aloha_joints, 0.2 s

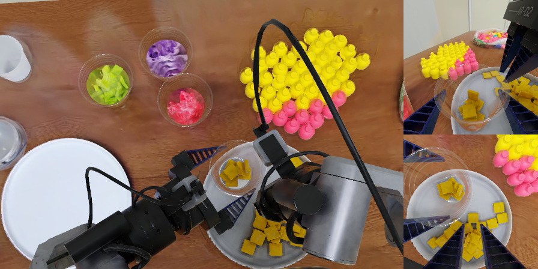R joints -28 -49 49 -136 -36 91 -44, 250 -135 74, 24 15 -96, 45 -89 -2, 29. L joints -18 40 -67 -98 56 -13 121, 284 -65 71, 48 -86 -20, -87 -48 0, 88. Camera 174 5 1003, 19 -1 -98, -8 -100 0
[-0.310, 0.693, -1.174, -1.712, 0.972, -0.230, 2.104, 0.85, -0.496, -0.855, 0.853, -2.371, -0.628, 1.590, -0.770, 0.28]

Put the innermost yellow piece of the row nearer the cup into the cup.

[-0.310, 0.693, -1.174, -1.712, 0.972, -0.230, 2.104, 0.79, -0.504, -0.830, 0.896, -2.311, -0.594, 1.572, -0.750, 0.28]
